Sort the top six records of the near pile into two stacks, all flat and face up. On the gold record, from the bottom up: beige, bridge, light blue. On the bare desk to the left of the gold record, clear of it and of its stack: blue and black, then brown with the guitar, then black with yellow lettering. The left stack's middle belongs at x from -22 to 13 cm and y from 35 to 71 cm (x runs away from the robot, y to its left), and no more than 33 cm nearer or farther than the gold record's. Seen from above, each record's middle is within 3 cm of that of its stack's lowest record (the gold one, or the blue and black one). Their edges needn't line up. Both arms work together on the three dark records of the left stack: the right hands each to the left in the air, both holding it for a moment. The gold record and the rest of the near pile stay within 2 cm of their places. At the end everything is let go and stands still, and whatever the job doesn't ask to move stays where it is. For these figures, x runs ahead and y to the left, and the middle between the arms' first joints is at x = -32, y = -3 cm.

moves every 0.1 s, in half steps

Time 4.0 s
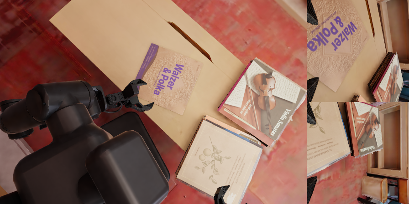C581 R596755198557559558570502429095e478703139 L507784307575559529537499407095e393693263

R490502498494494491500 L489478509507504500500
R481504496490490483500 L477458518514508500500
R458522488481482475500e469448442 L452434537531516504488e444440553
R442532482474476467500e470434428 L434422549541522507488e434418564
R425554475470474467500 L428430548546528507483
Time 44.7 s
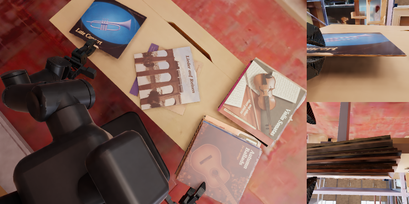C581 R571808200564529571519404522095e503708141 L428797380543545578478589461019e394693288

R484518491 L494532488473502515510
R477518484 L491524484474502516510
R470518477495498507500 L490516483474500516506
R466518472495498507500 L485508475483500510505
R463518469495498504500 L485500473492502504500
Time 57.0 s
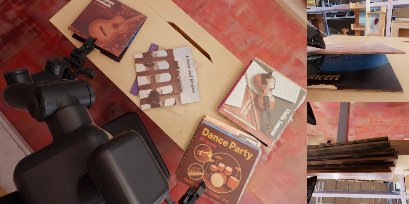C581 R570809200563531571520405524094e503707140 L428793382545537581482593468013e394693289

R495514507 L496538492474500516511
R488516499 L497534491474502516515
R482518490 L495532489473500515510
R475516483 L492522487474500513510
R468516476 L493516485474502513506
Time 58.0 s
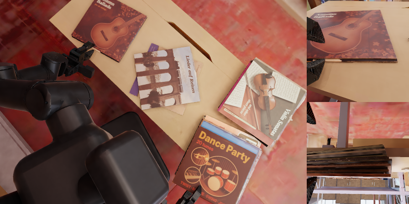C581 R566809196564528572519404521095e502708141 L423801373537566565467575442034e386683290

R472516478495500504500 L490504486
R468516473495500504500 L496502495
R464518471497500505500 L496502495
R468518473497498505500 L497504493
R472516478494498505500 L499504494
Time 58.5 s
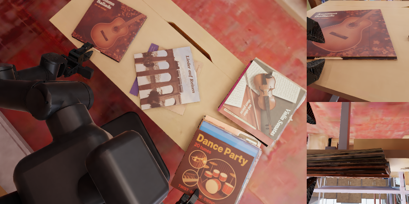C581 R563809192564528571518404521095e501707140 L423801372536566565467575442034e385682289

R477512484494498505500 L498504496
R479506488494498505500 L499502497
R484500491
R485494494
R491492496
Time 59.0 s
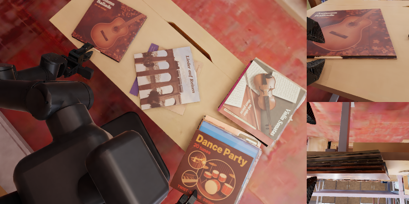C581 R560808190563531571520405524095e498705136 L423801372536567565467575442034e385682289

R497494498
hold
hold
hold
R488486489503500499481 L498482489503506495500
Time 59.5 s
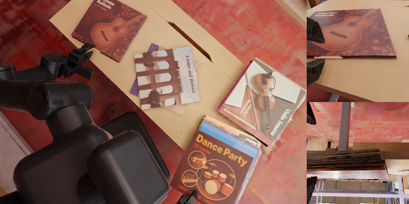C581 R560807190563531571520405523093e498704134 L423800372538566565468575443034e385682288

R479470478504500498481 L496464481508510491500
R479468478505500496464 L497448459514518487500
R485472487506500495472 L508438440517526483500
R493474495506500495463 L514446424514528483500
R497474498507500493474 L521458420511530484500
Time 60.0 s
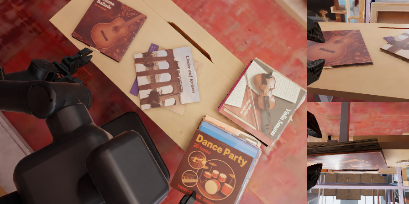C581 R557800187564524573516403518047e495701130 L427786358560550563469587460034e380675286

R498474499507500493463 L534466416510532482505
R498476499507500493474 L536470416511532484505
R497474501507500493468 L544476416510532482500
R500474500506500495479 L548480414507532483500
R495460507509498494489 L555482417509532484500
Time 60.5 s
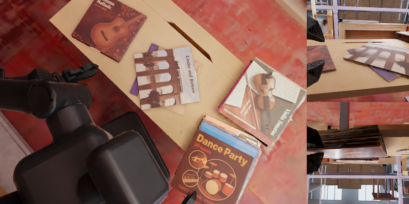C581 R557792187566515574510401511007e493699129 L439779336583533545475594478038e380675286

R489452509509498494493 L560482417509532484500
R467442538510494492495 L561486418507532483500
R445436562511490491500 L564488422507530483500
R434442585512488494500 L565490424506530485500
R431458593508488496500 L568490423506530485500
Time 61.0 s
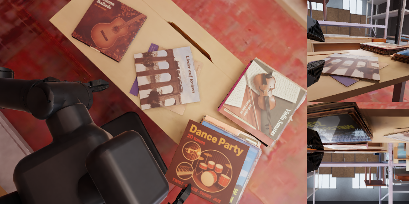C581 R549780198562505578503400505004e488695125 L452776316595519524483598489038e383679287

R430470600507486497498 L573490426506528485500
R435474601507486497498 L576492426506528485500
R440478604507486497498 L579492428506526485500
R442482608506486499498 L581492432505526486500
R447484612506486499498 L584494434504524488500
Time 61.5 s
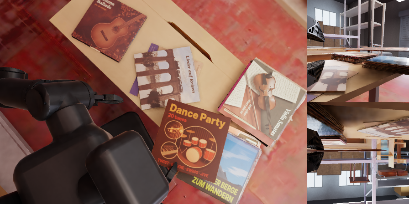C581 R531775225551502586501400502004e482698130 L473774294600506497494600498038e388687288

R450484614506484499498 L587496441504522488500
R463486603504486498498 L581494454502516490500
R473488591504486498498 L574496466503510492500
R483490566503490499498 L555496480501506496500
R489492548503492499498 L543496491
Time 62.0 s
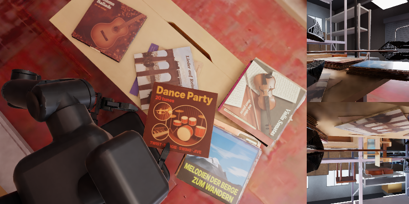C581 R524774245541502591500400502004e482703137 L489774285599500486500600500038e394693288

R493492527 L521498498
R498494513 L507498500
R497496505
R497496505
R497496505
R497496505
R498496503
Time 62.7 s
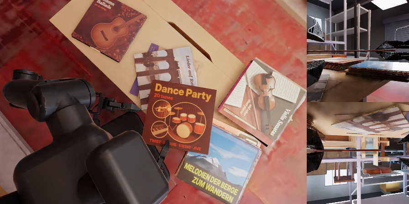C581 R523774248540501592500400501004e483704139 L491773284599500486500600500038e395694289

R499496502
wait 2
L528500495
L557502488500504500500
L565496487499504497486
L559496492499500497486
